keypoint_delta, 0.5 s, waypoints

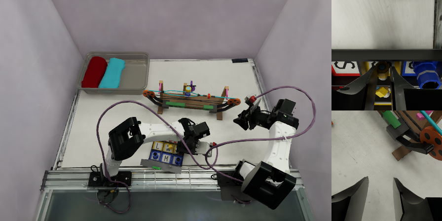R 319 768 408, -61 50 61, 71 0 71, 34. L 65 913 306, 14 99 -3, -22 0 -97, 17. Camera 944, -2 86 51, 100 2 0

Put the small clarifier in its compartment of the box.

R500500500503500503497500497 L500500500497500491502500511
